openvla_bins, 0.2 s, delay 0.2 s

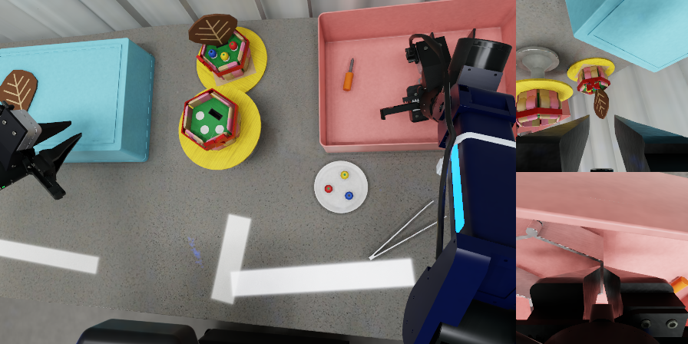R 295 -134 666, 12 -29 95, -97 18 18, 3. L -307 -65 604, 61 -53 59, -69 -73 6, 25. Camera 726, -21 -13 -97

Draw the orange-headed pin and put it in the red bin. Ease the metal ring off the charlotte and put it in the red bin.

128 128 127 129 128 128 103 128 128 128 128 128 128 80
